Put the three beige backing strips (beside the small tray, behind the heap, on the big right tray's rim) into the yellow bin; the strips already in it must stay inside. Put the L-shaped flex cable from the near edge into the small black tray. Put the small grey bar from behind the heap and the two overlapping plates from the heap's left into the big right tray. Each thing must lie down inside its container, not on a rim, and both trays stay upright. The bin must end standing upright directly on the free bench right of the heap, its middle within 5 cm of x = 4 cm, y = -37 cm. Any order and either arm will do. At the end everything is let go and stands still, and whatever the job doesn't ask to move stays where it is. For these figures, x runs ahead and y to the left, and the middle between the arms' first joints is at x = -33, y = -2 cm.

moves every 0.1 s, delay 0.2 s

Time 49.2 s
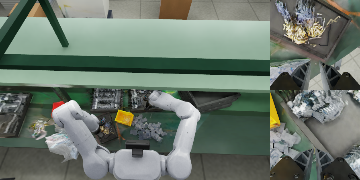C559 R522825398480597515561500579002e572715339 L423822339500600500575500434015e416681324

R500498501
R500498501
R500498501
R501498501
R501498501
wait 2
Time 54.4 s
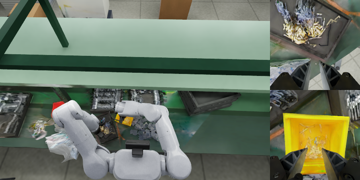C559 R471830378496599513526489596027e528719340 L423822339500600500575500434015e416681324

R502486500501500500506
R501485501
R501491502
R500496502
hold
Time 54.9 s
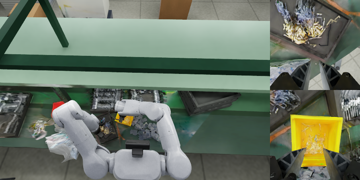C559 R471824377496599513526488596032e530714341 L423822339500600500575500434015e416681324

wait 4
R499500494499501499500
R498500488499501498500
R495500485499500497500
R494500484499500497500
R494500484499500497500
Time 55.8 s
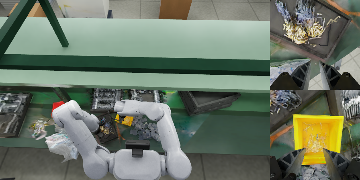C559 R471823375498599513527488595032e530713340 L423822339500600500575500434015e416681324

R495500484499500497500e486492494
R495500487e486492494
R497504491
R498509491
R499509492
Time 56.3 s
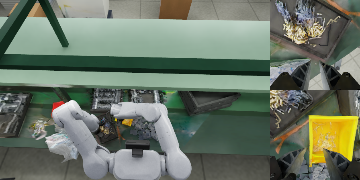C559 R468823368502599511528489595032e525712339 L423822339500600500575500434015e416681324

R499511495
R500514499
R500517501
R500517500
R499517499
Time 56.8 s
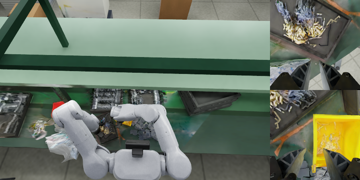C559 R468828367503599511528488595032e524715339 L423822339500600500575500434015e416681324

R500516500
R500510499
R499505499500500499468
R498502499500500499468
R499501499500500500482
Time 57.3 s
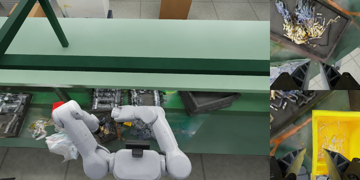C559 R469834367503599511528488595025e523720338 L423822339500600500575500434015e416681324

hold
hold
hold
R500495499
R500489498
R500485499
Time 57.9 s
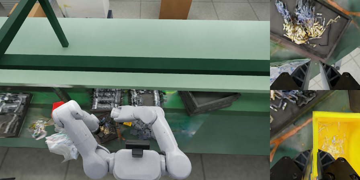C559 R468834367503599511528488595004e522719338 L423822339500600500575500434015e416681324

R500484501
R500483501
R500483501
R500484502
R500487497
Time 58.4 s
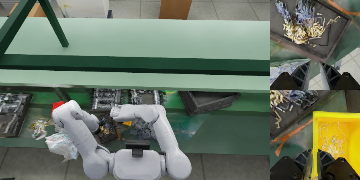C559 R468828366503599511528489595004e523714338 L423822339500600500575500434015e416681324

R500489493
R500489490
R500489491
R500489490
R500489490
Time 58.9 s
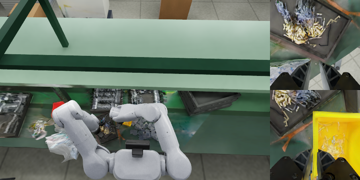C559 R468822362503599511528489595004e525709338 L423822339500600500575500434015e416681324

R499489491
R499489492e498486496
R500493496e498490496
R501497501
R500500501
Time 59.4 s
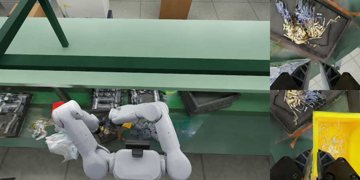C559 R468817357503599510528489595004e525704337 L423822339500600500575500434015e416681324

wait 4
R504500504e503499501
R516499515501503500497e511498503
R534499528502508499497e522495506
R552499540503512498497e533494508
R568499545504514498497e544492508
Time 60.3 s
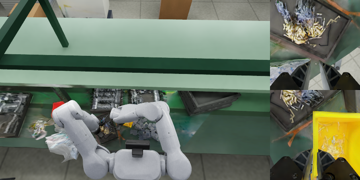C559 R472817361504599512530488595004e528702338 L423822339500600500575500434015e416681324

R583499545504517499497e553491507
R595500539503519499497e560491503
R603502531503521499497e565493498
R606504519502522499497e568496493
R605507504500522500497e568498487
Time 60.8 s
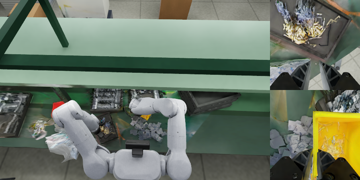C559 R511818379510598516554481582004e551699339 L423822339500600500575500434015e416681324

R600511490499522502497e567500481
R591513479498521502497e563503476
R579515470497520503497e557505473
R563515465497518504497e550507472
R550515463497516504497e542508472
